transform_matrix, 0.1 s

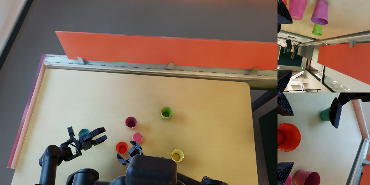R 263 133 124, 54 60 -59, 74 -67 -1, 95. L 329 240 211, 53 -84 -10, 17 -1 98, 94. Camera 16 43 1495, 41 2 -91, 7 -100 1
right matrix: 0.402 0.740 0.540 0.263 0.433 -0.673 0.600 0.133 0.807 -0.008 -0.591 0.124; gripper: 0.095
left matrix: 0.828 0.174 0.533 0.329 0.542 -0.005 -0.840 0.240 -0.144 0.985 -0.099 0.211; gripper: 0.094

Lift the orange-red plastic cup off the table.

right matrix: 0.381 0.762 0.524 0.261 0.439 -0.648 0.623 0.137 0.814 -0.007 -0.581 0.120
left matrix: 0.829 0.174 0.532 0.329 0.541 -0.006 -0.841 0.240 -0.143 0.985 -0.099 0.211; gripper: 0.095
